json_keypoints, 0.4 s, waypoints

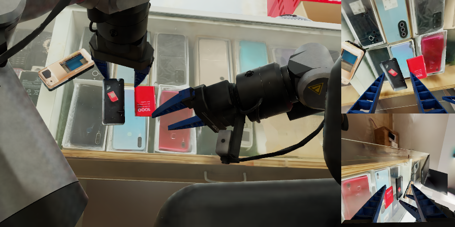R 321 100 73, 0 82 -57, 0 57 82, 59. L 431 184 49, 0 0 -100, -30 -96 0, 56. Camera -14 188 690, 49 -14 -86, -7 -99 12
{"right": {"points": [320.4, 1.5, 142.0, 320.6, 77.0, 40.8, 320.5, 122.4, 105.4]}, "left": {"points": [431.2, 183.3, 168.6, 419.6, 147.3, 48.5, 442.2, 220.3, 48.8]}}

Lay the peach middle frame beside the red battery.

{"right": {"points": [320.4, 1.4, 142.0, 320.5, 76.9, 40.6, 320.4, 122.3, 105.4]}, "left": {"points": [472.7, 273.0, 171.9, 446.0, 245.1, 51.9, 498.9, 300.9, 51.8]}}
